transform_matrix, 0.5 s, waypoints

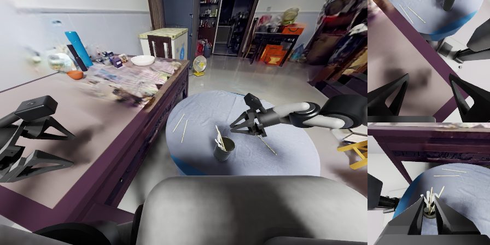R 343 -132 218, 14 78 -61, 98 -19 -1, 22. L 210 360 285, 27 -42 -86, -85 -53 0, 89. Base. Camera 63 62 531, 70 0 -71, 0 -100 0
right matrix: 0.128 0.981 0.143 0.343 0.599 -0.191 0.778 -0.132 0.791 -0.014 -0.612 0.218; gripper: 0.022
left matrix: 0.461 -0.846 0.267 0.210 -0.732 -0.533 -0.425 0.360 0.502 0.001 -0.865 0.285; gripper: 0.089
base: 0.000 0.000 0.000

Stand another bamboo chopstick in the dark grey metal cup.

right matrix: -0.223 0.967 -0.123 0.363 0.841 0.255 0.477 -0.118 0.493 0.003 -0.870 0.233; gripper: 0.023
left matrix: 0.462 -0.845 0.268 0.210 -0.731 -0.534 -0.424 0.361 0.502 0.000 -0.865 0.285
base: 0.000 0.000 -0.002
